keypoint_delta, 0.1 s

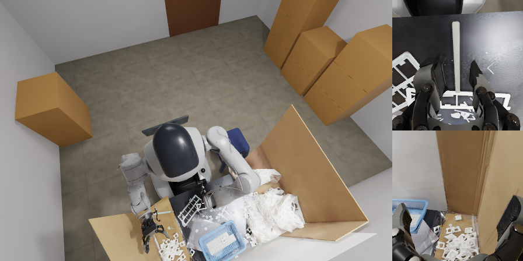R -196 1150 -90, 53 -1 -85, -85 2 -53, 121. L 76 1456 230, -12 94 32, 94 0 34, 31. Camera 1479, 0 89 47, 100 0 0

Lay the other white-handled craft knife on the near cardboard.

R500500500 L500509500496500498504500501
